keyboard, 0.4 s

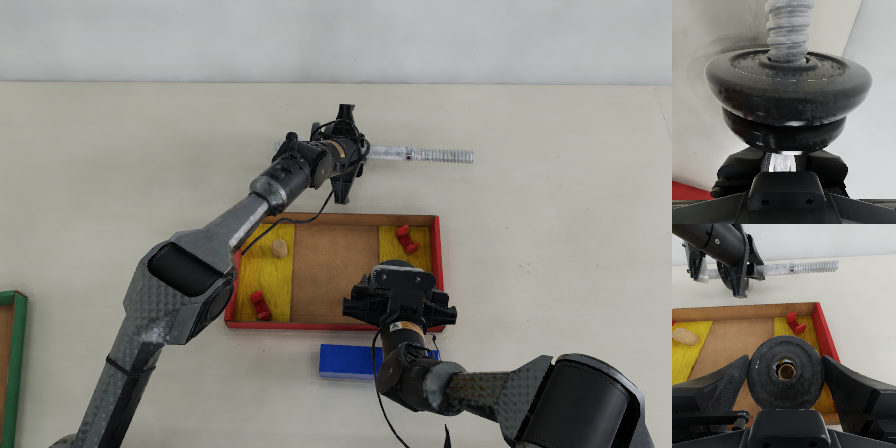R 105 845 284, 4 65 76, 100 3 -7, 93. L 52 858 540, 41 73 55, 4 -62 78, 24. Camera 909, 1 91 42, 100 -1 0

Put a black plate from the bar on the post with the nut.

R> f8 x41 L> x24
